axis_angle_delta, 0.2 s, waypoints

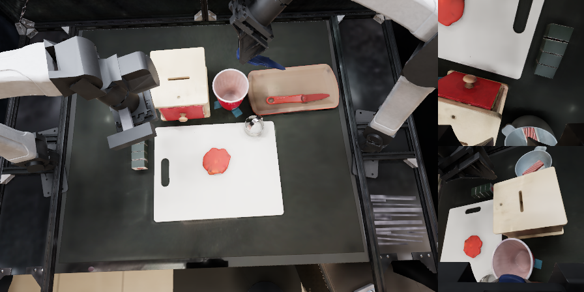R 186 -103 193, -25 64 -72, 94 -3 -35, 29. L 117 162 139, 5 -11 -99, -25 96 -12, 45. Camera -165 -30 735, 24 0 -97, -6 -100 -1

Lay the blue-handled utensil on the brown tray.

right position: 1.0 -3.2 -2.3; rotation: -0.97 -0.20 0.13 3.5; gripper: 0.0
left position: -2.3 -2.2 1.7; rotation: -0.31 -0.90 0.29 3.9
